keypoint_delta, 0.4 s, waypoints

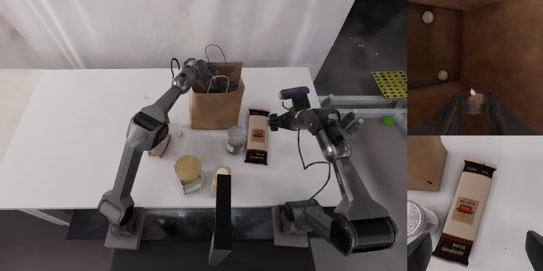R 265 661 451, -8 83 55, 99 0 14, 86. L 86 750 608, 53 85 7, 84 -53 6, 20. Camera 900, 0 86 51, 100 0 0

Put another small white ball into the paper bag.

R500500500505500500496500499 L505511500492506497499500497
